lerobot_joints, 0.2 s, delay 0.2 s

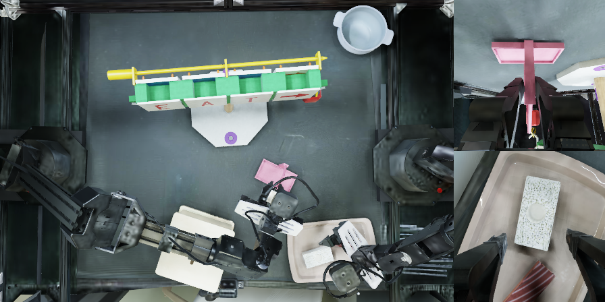R joints 56 -7 60 -68 16 90, -224 -255 37, -27 46 -84, 87 50 0, 58. L joints -20 53 -39 49 80 -99, -52 -115 62, 69 -27 -67, 38 92 2, 11. Camera 4 -9 862, 4 1 -100, 0 -100 -1
{"right_j1.pos": 55.5, "right_j2.pos": -7.2, "right_j3.pos": 60.0, "right_j4.pos": -68.2, "right_j5.pos": 16.1, "right_j6.pos": 90.0, "right_grip.pos": 95, "left_j1.pos": -19.8, "left_j2.pos": 53.3, "left_j3.pos": -39.2, "left_j4.pos": 49.0, "left_j5.pos": 79.8, "left_j6.pos": -99.2, "left_grip.pos": 18}

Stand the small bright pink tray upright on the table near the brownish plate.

{"right_j1.pos": 56.1, "right_j2.pos": -4.4, "right_j3.pos": 61.6, "right_j4.pos": -76.0, "right_j5.pos": 15.1, "right_j6.pos": 98.1, "right_grip.pos": 95, "left_j1.pos": -19.8, "left_j2.pos": 53.4, "left_j3.pos": -39.1, "left_j4.pos": 49.1, "left_j5.pos": 79.7, "left_j6.pos": -99.2, "left_grip.pos": 0}
